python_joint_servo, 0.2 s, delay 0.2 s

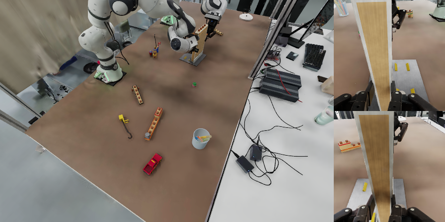R joints 1 31 37 -119 91 154 -139, 486 -51 132, 8 84 -54, 100 -9 1, 31. L joints 17 36 -46 -119 -62 146 130, 504 122 135, -9 -84 -54, -99 10 0, 31. Camera 850 -1135 850, -29 50 -82, 87 49 -1
right.servo_j([0.020, 0.545, 0.647, -2.070, 1.593, 2.680, -2.434])
right.gripper.move(0.031)
left.servo_j([0.291, 0.634, -0.800, -2.081, -1.080, 2.550, 2.265])
left.gripper.move(0.031)

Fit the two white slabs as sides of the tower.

right.servo_j([-0.009, 0.537, 0.654, -2.090, 1.602, 2.646, -2.458])
right.gripper.move(0.000)
left.servo_j([0.260, 0.651, -0.804, -2.060, -1.077, 2.564, 2.248])
left.gripper.move(0.000)
